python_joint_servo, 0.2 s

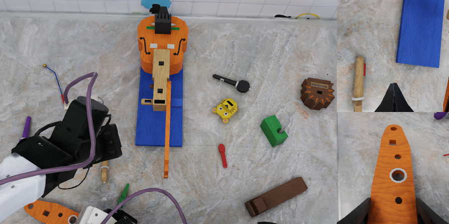R joints 75 111 47 33 4 3, 137 159 41, 30 80 -52, 94 -34 1, 45. L joints -32 83 52 -25 -1 -43, 315 118 106, 50 -28 -82, 11 -92 38, 0. Camera 1 8 841, 47 -2 -88, 1 -100 2
right.servo_j([1.318, 1.933, 0.818, 0.570, 0.074, 0.054])
right.gripper.move(0.045)
left.servo_j([-0.555, 1.440, 0.911, -0.434, -0.019, -0.744])
left.gripper.move(0.000)

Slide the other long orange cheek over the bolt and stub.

right.servo_j([1.317, 1.895, 0.818, 0.553, 0.072, 0.056])
right.gripper.move(0.000)
